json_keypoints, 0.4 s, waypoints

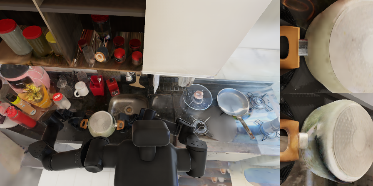R 298 202 8, 0 64 -77, 100 1 0, 83. L 295 470 4, 0 -41 -91, -100 0 0, 84. Camera -107 37 1271, 49 1 -87, 5 -100 2
{"right": {"points": [298.2, 124.7, 100.5, 246.0, 201.4, 8.5, 349.4, 202.1, 8.5]}, "left": {"points": [295.0, 519.2, 113.5, 242.9, 469.8, 4.3, 346.6, 470.0, 4.0]}}

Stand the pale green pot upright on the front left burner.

{"right": {"points": [282.0, 89.7, 184.7, 273.9, 168.4, 89.4, 334.0, 166.8, 102.8]}, "left": {"points": [288.1, 485.7, 196.5, 279.1, 434.8, 83.8, 340.3, 433.2, 97.0]}}
